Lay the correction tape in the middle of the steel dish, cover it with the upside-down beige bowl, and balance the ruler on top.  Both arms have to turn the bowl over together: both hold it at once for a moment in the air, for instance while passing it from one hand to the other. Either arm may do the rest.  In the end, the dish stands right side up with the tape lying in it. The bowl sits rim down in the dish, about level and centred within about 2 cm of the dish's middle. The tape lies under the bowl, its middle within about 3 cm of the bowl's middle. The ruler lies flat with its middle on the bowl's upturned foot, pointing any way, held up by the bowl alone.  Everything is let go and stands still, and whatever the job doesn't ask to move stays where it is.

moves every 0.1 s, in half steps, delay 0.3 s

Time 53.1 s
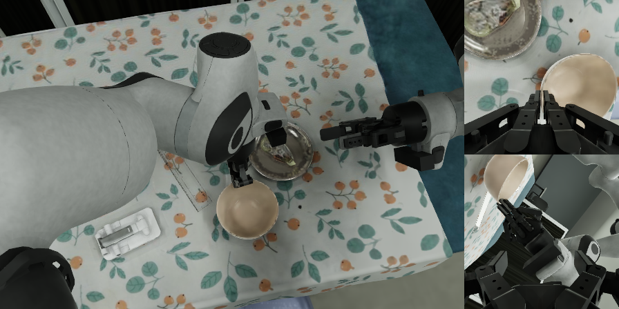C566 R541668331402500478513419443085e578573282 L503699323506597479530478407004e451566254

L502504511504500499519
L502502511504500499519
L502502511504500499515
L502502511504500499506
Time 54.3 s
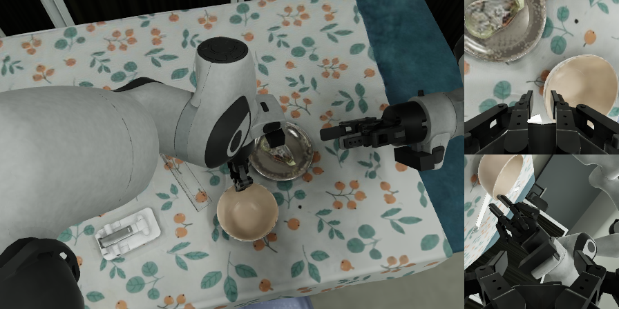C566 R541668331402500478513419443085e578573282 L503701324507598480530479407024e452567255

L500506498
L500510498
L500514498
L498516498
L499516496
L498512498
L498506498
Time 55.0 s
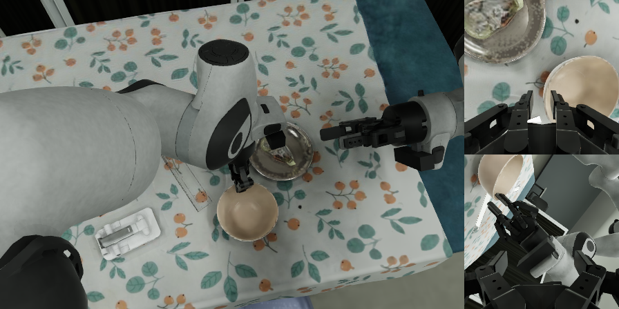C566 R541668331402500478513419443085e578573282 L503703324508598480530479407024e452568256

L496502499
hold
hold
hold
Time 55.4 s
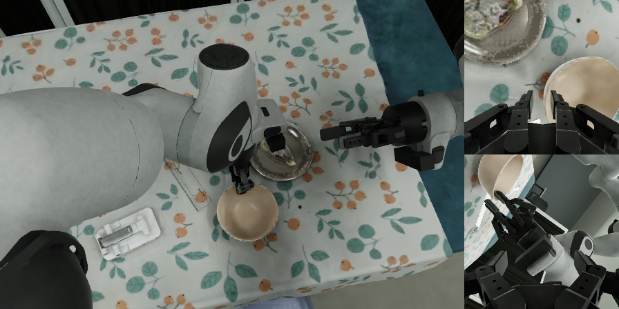C566 R541668331402500478513419443085e578573282 L503704324508598480530479407024e452569256

hold
L498498498500500502476
L498498498500500502476
L499498496500500502480
L499498496500500502490
L499498494
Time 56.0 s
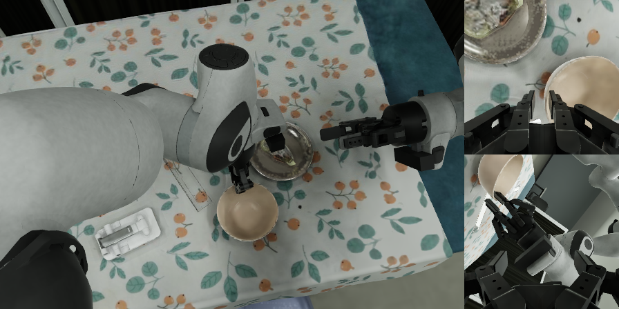C566 R541668331402500478513419443085e578573282 L503704324507598480530479407011e452569256

L499498494
L499498494
L500498492
L500482492
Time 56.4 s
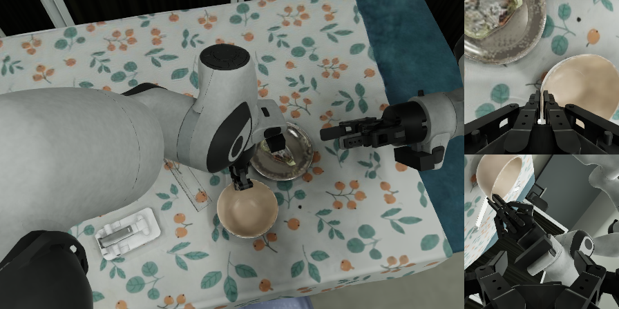C566 R541668331402500478513419443085e578573282 L503704324507598480529479407004e452568256

L500464492
L500446492
L498432491
L496440489
L497456487
L497472485
L497484483494496501496
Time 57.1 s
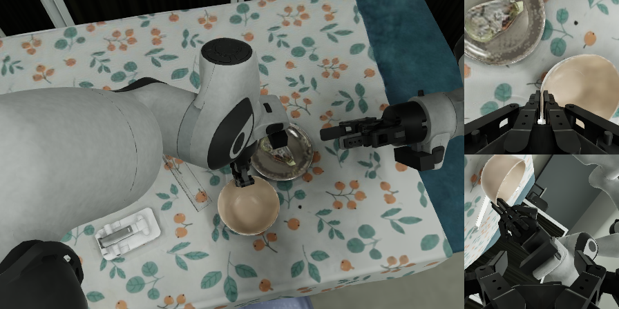C566 R541668331402500478513419443085e578573282 L504699325507598482529481406004e452567254

L498488481494496501496
L497488483494496501496
L499488487
L502488490
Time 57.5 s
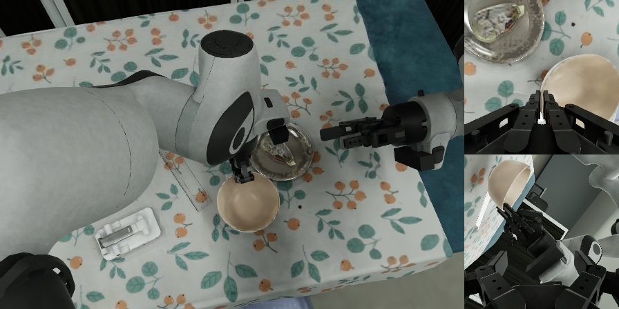C566 R541668331402500478513419443085e578573282 L503697325506598482529481406004e452565252

L503492495
L503496496
hold
hold
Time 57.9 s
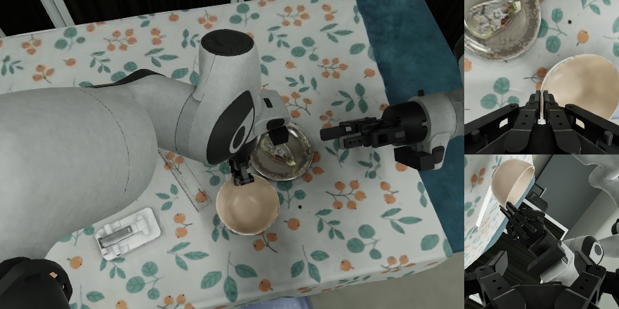C566 R541668331402500478513419443085e578573282 L503696323506598480530479407004e452565252

hold
hold
hold
hold
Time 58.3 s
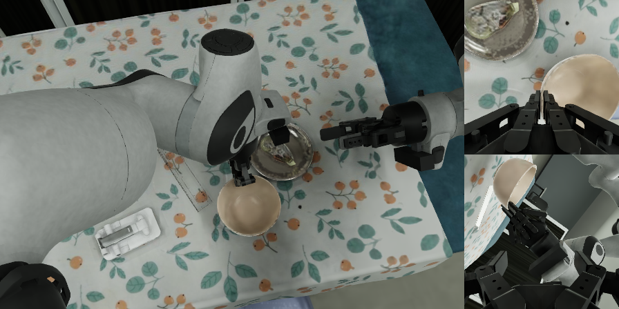C566 R541668331402500478513419443085e578573282 L503695323506598480531479407004e452564251

hold
hold
R494500499 L497496504502500490496
R489500496 L492492507506500481496
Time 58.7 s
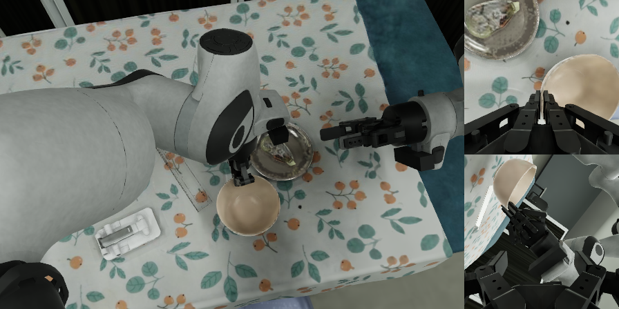C566 R541668331402500478513419443085e578573282 L503695323506598480531479407004e451564251

R479500494 L486486509508502469496
R471500494 L479480512514502462496
R464498495 L473472513516502454496
R458496493 L471468512518502451496
R457496493 L469466512521502449496
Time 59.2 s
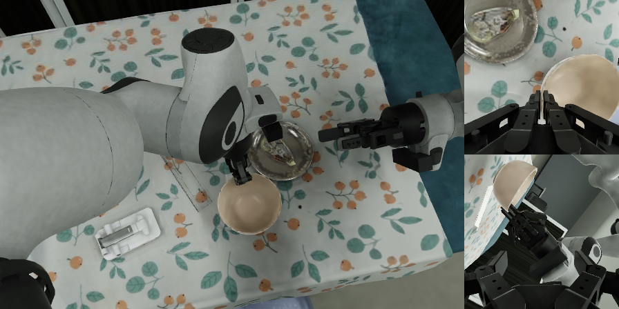C566 R539668331403499477514419443085e578572282 L503694324519596480529475408004e448563251

R455496493 L469468512520502451496
R455496493 L469468510522502452496
R455496493 L471470512522502452496
R457498493 L473468511520502451496
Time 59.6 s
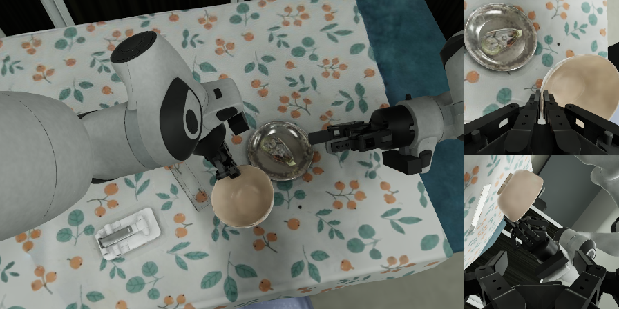C566 R534668329403499477514419443085e576571281 L500689326546588486522473406004e441561248

R457498493 L474468509518502451496
R457498493 L476464509517504448496
R457498493 L478462510517504446496
R457496493 L479464512517504446496
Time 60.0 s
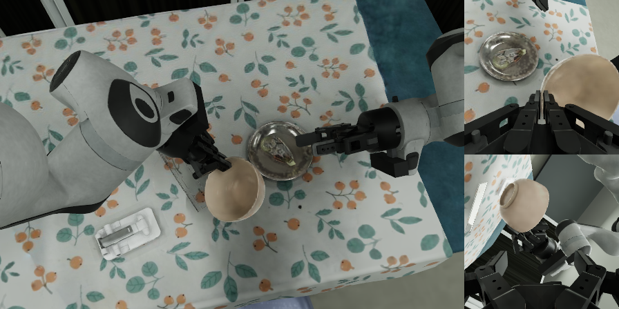C566 R528668328403499477514419443085e574570281 L496685328567574494517477404004e434559246

R457496493 L481468514516502444497
R457496493 L482472517516502444497
R457498493 L482474519516502444497
R457498493 L483474523516502442497
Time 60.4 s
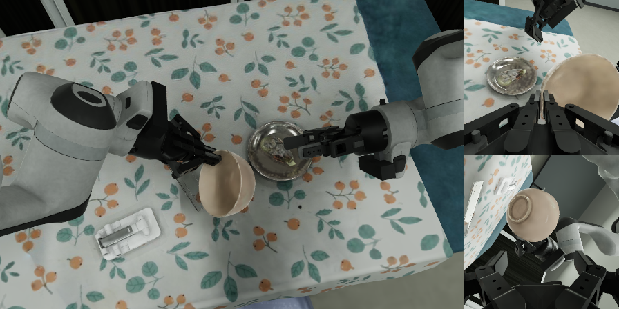C566 R522668327403499477514419443085e572569280 L492678328584554499511480403004e428560247

R458498493 L484476527515502446497
R466498495 L488482528513500456497
R472496496 L490488529510500461497
R476496497 L490488527509500465497
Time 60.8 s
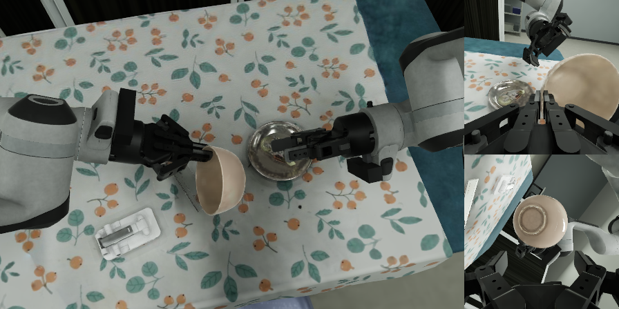C566 R517668326403499477514419443085e570568279 L489673328596529501505484401004e420564250

R478498499 L491488525509500467497
R480498500 L491494523507500475497
R478498499 L490494520507500475497
R478498499 L488494520508500473497
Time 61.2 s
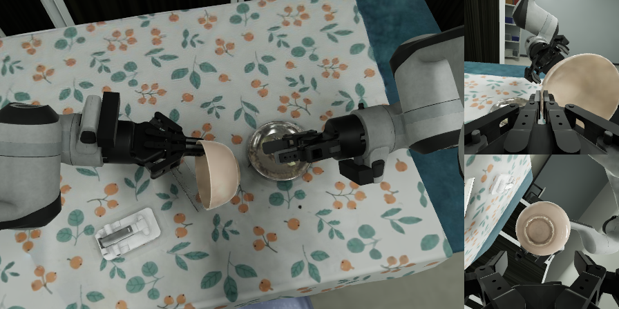C566 R513668325403499477514419444085e569567278 L487671330599513501503487401004e414568254

R480498500 L490494518507500475497
R484498501 L490502518506500483497
R489498502 L492506517504500489497
R491498502 L495506515504500493497
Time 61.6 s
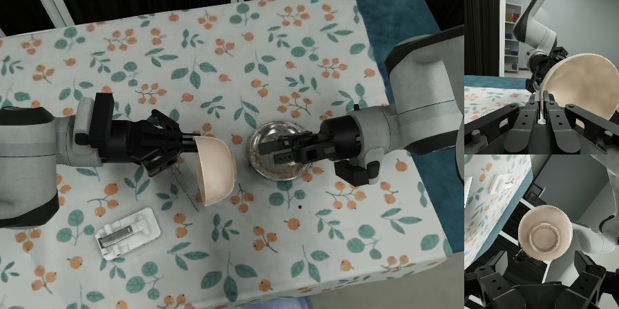C566 R511668324403499477514419444085e568567278 L486668331600503501502490401004e410572256

R493498503 L498506512503500495497
R493498503 L498506510
R496498501 L498508508
L497508505
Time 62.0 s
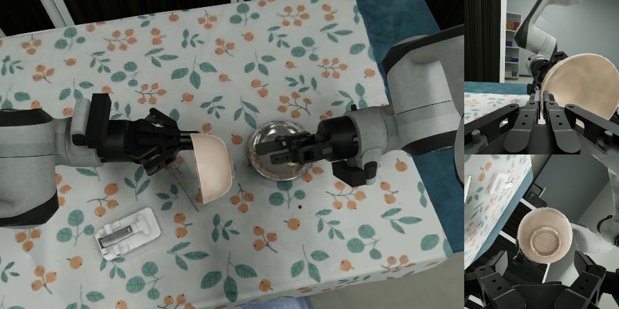C566 R510668324403499478514419443085e568566278 L486668332600499502502491400004e408574257

L497506504
L500504502
hold
hold
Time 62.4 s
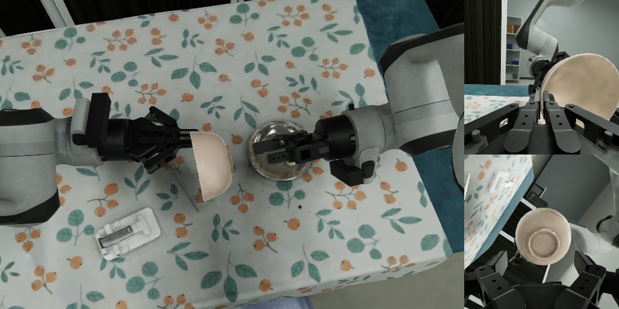C566 R509668324403500478513419443085e567566277 L485669333600497502502491400004e407576258

L503500496
L503500496
L501500496
hold
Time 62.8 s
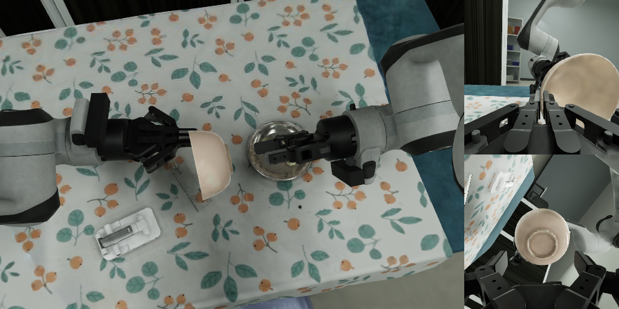C566 R510668324402500478513419443085e567566277 L485669333600497502502491400004e407576259

hold
hold
R485500495
R467498491
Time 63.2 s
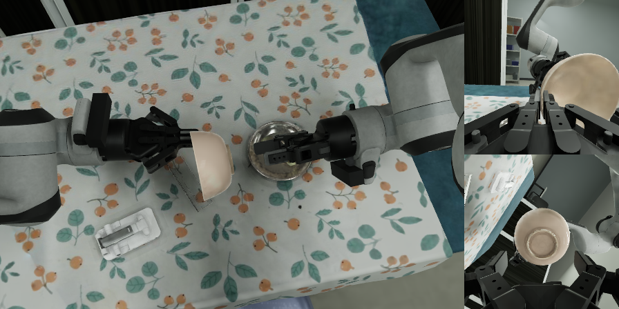C566 R510668324402500478513419443085e567566277 L485669333600497502502491400004e407576259

R454498486500500498500
R448500483
R458500485
R466498489 L501500496
R473498490 L501502496
R479500494 L501502496
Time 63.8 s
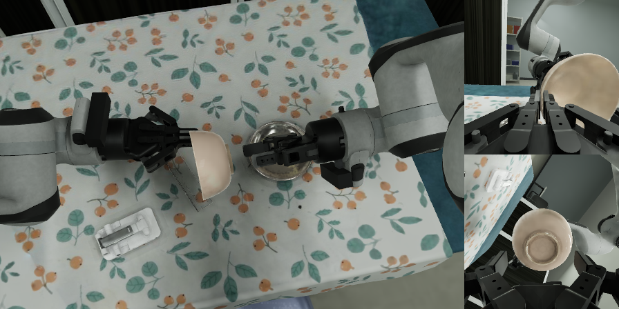C566 R503668323402500478513419443085e565565277 L485669333600497502502492400004e407576259

R479500494 L501502496
R479500494
R483500494
R483500494
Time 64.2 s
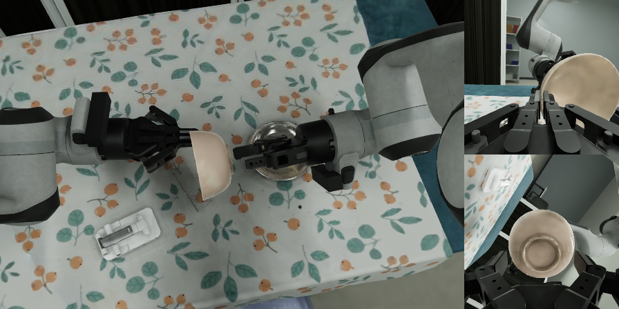C566 R500668322402500478513419443085e563564276 L485669333600498502501492400004e408576259

R480500496
R482502496
R482502496
R488502498
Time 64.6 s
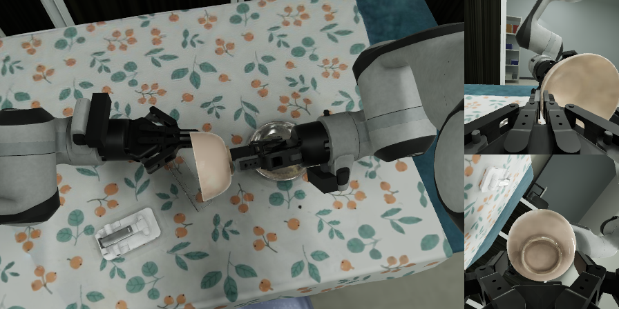C566 R498667321402500478513419443085e562564276 L485669333600498501501492400004e408576259

R490500498
R494500499502500498460
R494500499502500498460
R495500497502498498460
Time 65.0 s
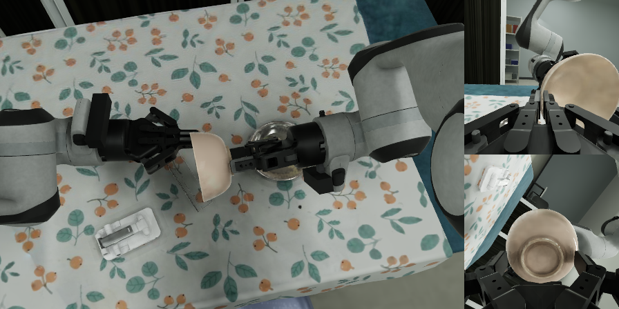C566 R496668321402500478513419443085e562564275 L485669333600498501501492400004e408576259

R494502499502498498460
R495500497502498500460 L508496500
R495500497502498500460 L508498500
R495500497502498500460 L508498500
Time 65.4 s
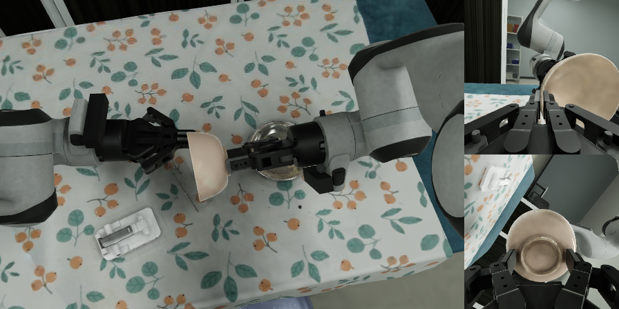C566 R497668321402501478512419443063e562564275 L484669333600498502502491400004e407576259

R495500497 L508498500
R495502497 L508498500
R495502497 L510498500
R495502497 L510498500
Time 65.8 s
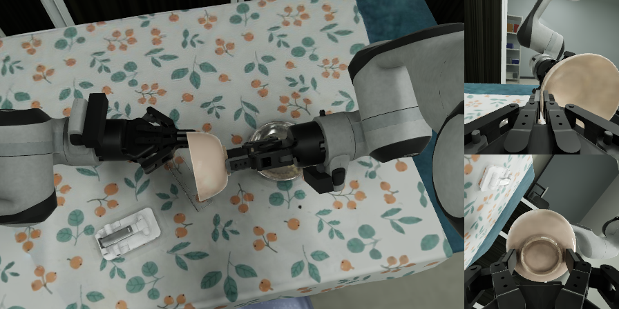C566 R496667321402501478512419443063e562564275 L484669333600498502502491400004e408576259

R495502497 L510498500
R495502497 L510498500
R495502497 L510498500
R495502497 L510498500
R495502497 L510498500
R495502497 L510498500
R495502497 L510498500
R495502497 L510498500
R495502497 L508498500500500498536
R496502497 L508498500500500498536
L508498500500500498533
R506500501 L500502502500498500524
R514500503 L493504505500498500516
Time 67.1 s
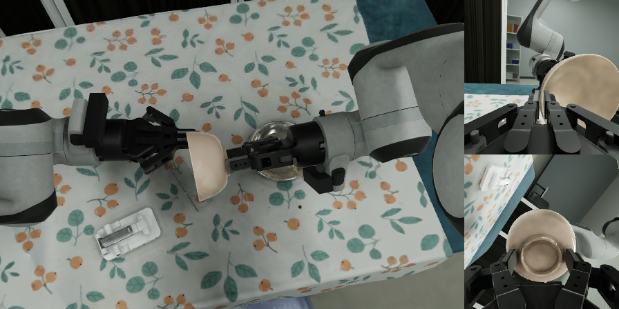C566 R495668321403501478512419442063e562564275 L485669332600498501501492400016e408575259

R517500506 L489506506500498500507
R518500504 L468506506
R518500504 L446508505502498502500
R520500504498500498490 L434510505504502509508
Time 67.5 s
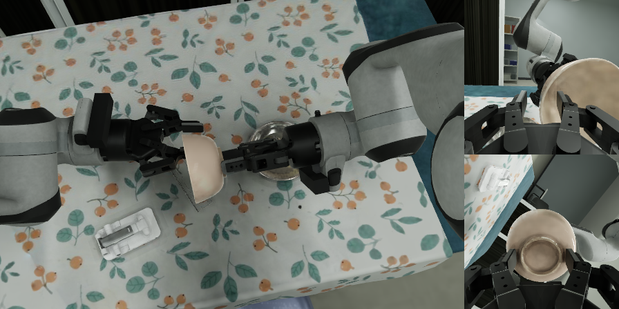C566 R495668320403501477513420442063e562564275 L486668332600497501500492400040e408575259

R522502504 L428508501508508512508
R525506509500500488490 L438506501514516521505
R530510512502500480490 L453508502517520526500
R535512518505498468490 L473510504521526535500
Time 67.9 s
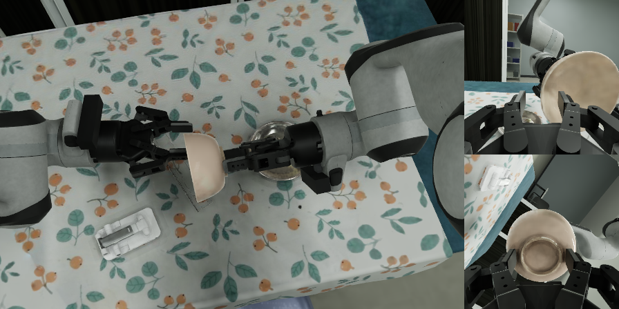C566 R496668321402501478512420442063e562564275 L479671332600501502502492400048e407575258

R541512521506498460490 L487516505524528540500
R542514523508498453490 L498526508525528546500
R542514525507498446490 L502530509527528548500
R542516523508498444490 L502532509529528549500
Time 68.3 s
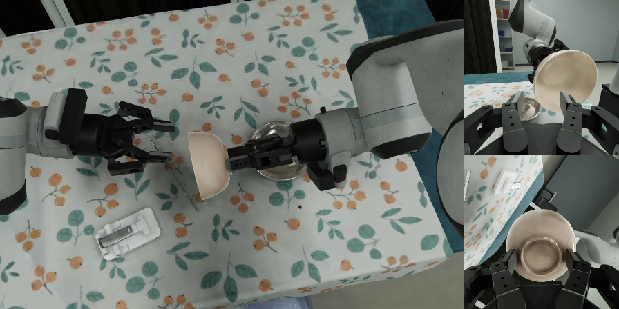C566 R498671324403513480502421439063e562562272 L473672332599515493492501400048e408573256

R543516521506498442490 L498532510529528549500
R543518521506498444490 L496532511529526549500
R543518521508500444490 L494532511529526549500
R545520522508500444490 L492532511529526549500
